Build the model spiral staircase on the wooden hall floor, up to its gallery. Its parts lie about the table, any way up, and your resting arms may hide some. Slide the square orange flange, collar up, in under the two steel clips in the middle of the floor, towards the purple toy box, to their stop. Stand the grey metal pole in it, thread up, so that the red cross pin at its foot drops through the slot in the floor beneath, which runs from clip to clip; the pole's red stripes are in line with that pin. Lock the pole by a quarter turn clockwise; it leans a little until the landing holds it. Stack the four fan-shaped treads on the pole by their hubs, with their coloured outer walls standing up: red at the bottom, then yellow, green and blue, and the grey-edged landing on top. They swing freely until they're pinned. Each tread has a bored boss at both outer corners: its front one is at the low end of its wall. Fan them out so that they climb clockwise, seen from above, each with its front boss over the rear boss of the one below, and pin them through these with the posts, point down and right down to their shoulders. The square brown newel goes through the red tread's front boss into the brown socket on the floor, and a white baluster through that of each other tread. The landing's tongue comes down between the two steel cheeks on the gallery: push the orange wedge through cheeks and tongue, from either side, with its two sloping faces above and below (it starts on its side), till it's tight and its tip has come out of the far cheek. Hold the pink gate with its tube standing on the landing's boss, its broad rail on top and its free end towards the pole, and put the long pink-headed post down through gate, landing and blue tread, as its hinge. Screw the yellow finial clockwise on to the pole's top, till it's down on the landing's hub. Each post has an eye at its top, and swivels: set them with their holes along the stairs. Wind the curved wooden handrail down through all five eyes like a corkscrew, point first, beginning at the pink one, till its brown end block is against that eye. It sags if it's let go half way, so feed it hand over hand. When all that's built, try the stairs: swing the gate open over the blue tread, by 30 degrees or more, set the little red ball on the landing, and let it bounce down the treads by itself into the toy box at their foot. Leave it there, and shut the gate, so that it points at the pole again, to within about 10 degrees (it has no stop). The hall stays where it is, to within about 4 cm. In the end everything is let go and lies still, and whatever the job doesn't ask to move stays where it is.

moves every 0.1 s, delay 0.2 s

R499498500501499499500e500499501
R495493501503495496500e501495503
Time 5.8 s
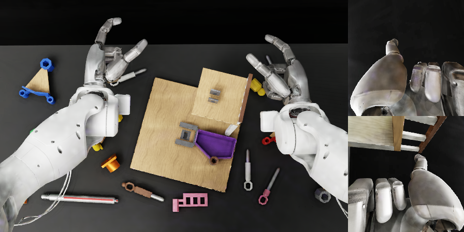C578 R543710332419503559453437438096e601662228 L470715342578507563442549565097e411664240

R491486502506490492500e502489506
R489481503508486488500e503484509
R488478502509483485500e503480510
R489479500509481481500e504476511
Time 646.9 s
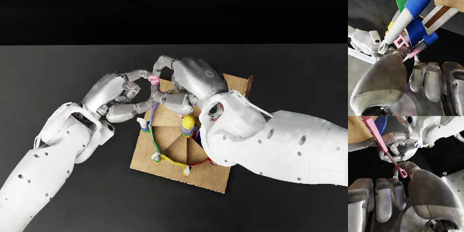C578 R484689309430571512479496402011e582624252 L484710309597525504495501600011e403680217

R500504500
R500505500
R500505499
R500504499
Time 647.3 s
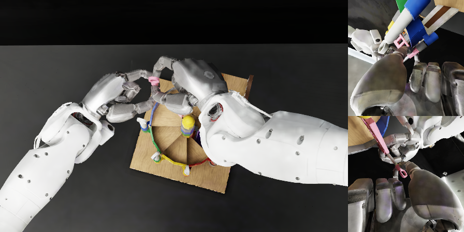C578 R484691309430571512479496402011e582624252 L484710309597525504495501600011e403680217

R500504499
R500505499
R500505499
R500504499
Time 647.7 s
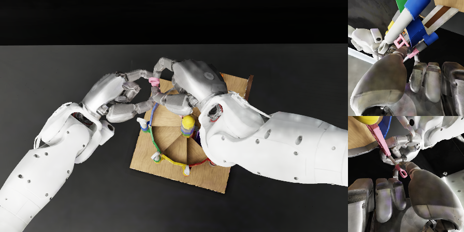C578 R484692309430570512479496402011e581625252 L484710309597525504495501600011e403680217

R500504499
R500505499
R500505499
R500500500
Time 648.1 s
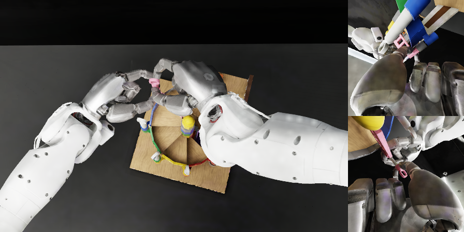C578 R484694309430570513479497402011e581626253 L484710309597526504495501600011e403680217

R500500500
hold
hold
hold
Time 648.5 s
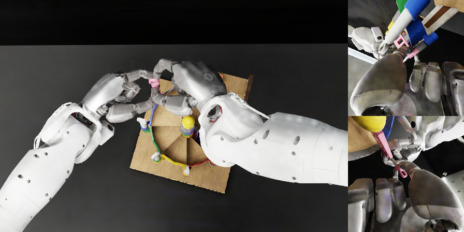C578 R484694309430571512479497402011e581626253 L484710309597526505495501600011e403680217

L501500499
hold
L500500500
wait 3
L500500500500500500514
hold
L499500500500500500514
L499500499500500500506
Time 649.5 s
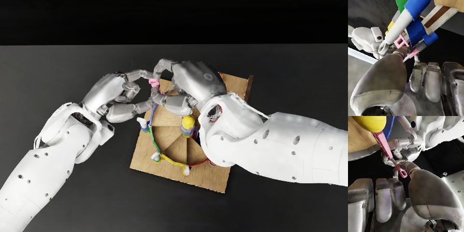C578 R484694309430571512479496402011e581626253 L483710309597525505494501600017e403680217

L498499499500500500509
L498500500500500500508
L493498500
L488496500
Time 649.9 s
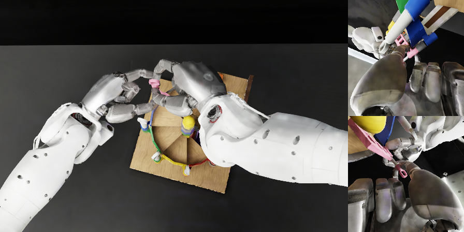C578 R484694309430571512479496402011e581626253 L483710309597526505495501600028e403679216

L487497500
L480488499
L472479499
L477477500
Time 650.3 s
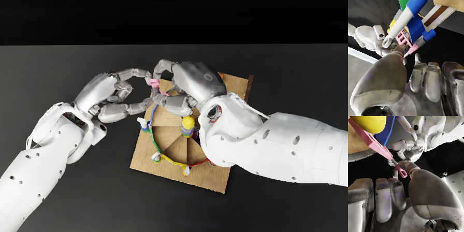C578 R484694309430571512479496402011e581626253 L477707308597525504495501600029e399677215

L485477499
L492487500
L497497501e501502497
Le502504497
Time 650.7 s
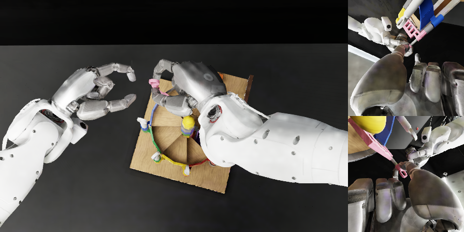C578 R484694309430571512479496402011e581626253 L470698308597526505495501600029e394673213

hold
hold
hold
R500498500
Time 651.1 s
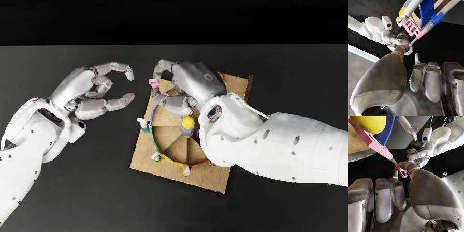C578 R484694309430571512479496402011e581626253 L470698308597525505495501600029e394673212

R500497500
hold
hold
hold
hold
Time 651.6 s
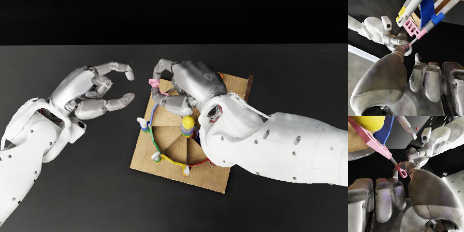C578 R484694309430571512479496402011e581625253 L470698308597525505495501600029e394673212

R500499501
R500498501499500498492
R501500501
R500502501
R500504500
R500505500
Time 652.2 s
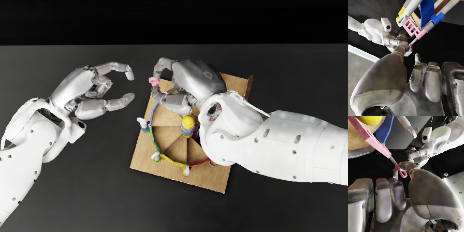C578 R484693309431572511479496402011e581625253 L470698308597525505495501600029e394673212

R500504500499500499492
R501504500
R501505500
R501505500
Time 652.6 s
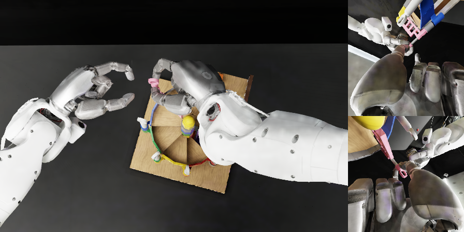C578 R484694309432572511480495402011e580625253 L470698308597525505495501600029e394673212

R501505500
R501505500
R501505500
R501505500
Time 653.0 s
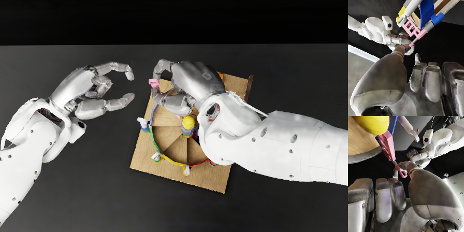C578 R484696309432572511479495402011e580626253 L470698308597525505495501600029e394673212

R501504500499500499492
R501504500
R501505500
R501505500
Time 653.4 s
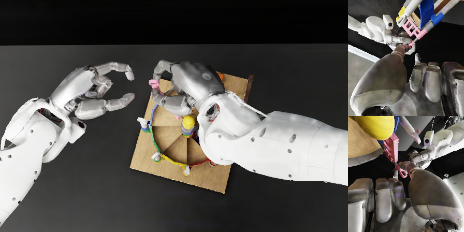C578 R484697309432573510480495402011e580627253 L470698308597525505495501600029e394673212

R501505500
R501506499
R501506499
R501506500
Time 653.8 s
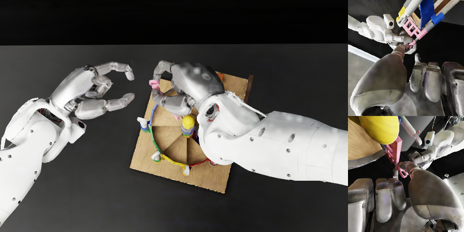C578 R484699309432573510479495402011e579628253 L470698308597525505495501600029e394673212

R501506500
R501505499
R500500500
hold
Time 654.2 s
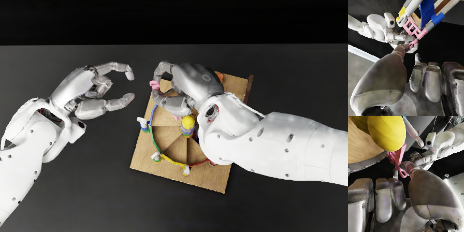C578 R484700309432573510479495402011e579628253 L470698308597525505495501600029e394673212

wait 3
R500500500
R500498500
hold
hold
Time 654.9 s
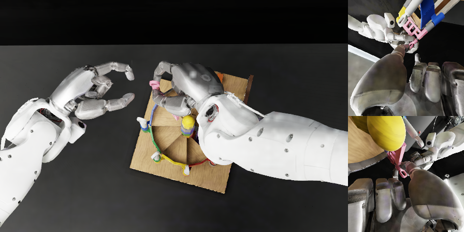C578 R484700309433573510479494402011e579628253 L470698308597525505495501600029e394673212

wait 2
R500499500501499502492
R500498499501499503492
R500500499
R500502500
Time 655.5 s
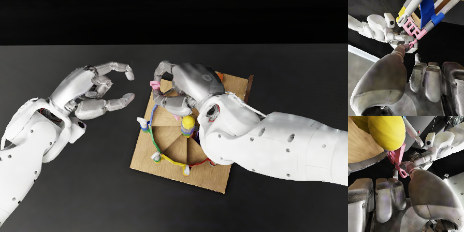C578 R484699309431572510480494402011e580629253 L470698308597525505495501600029e394673212

R499503500
R499504499500500501492
R500504499
R500500500
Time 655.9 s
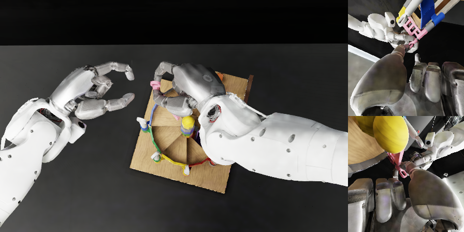C578 R484700309430571510480495402011e580630253 L470698308597525505495501600029e394673212

hold
hold
hold
hold
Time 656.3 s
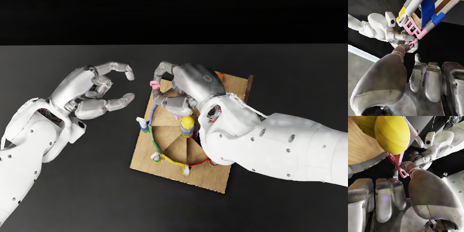C578 R484700309430571510480494402011e580630253 L470698308597525505495501600029e394673212

R500501500500500500515
R500501500500500500515
R500501500500500500510
hold
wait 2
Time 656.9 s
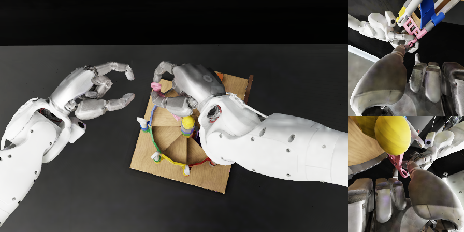C578 R484700309430571510480494402020e580630253 L470698308597525505495501600029e394673212

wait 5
R500500499
R500500497
R500500498
hold
hold
hold
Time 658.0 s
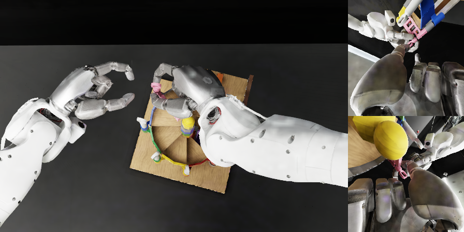C578 R484701308430571510480494402021e580630253 L470698308597525505495501600029e394673212

R500499500500500500478
R500499500500500500478
R500500500500500500491
R500500500500500500491
R500500500500500500491
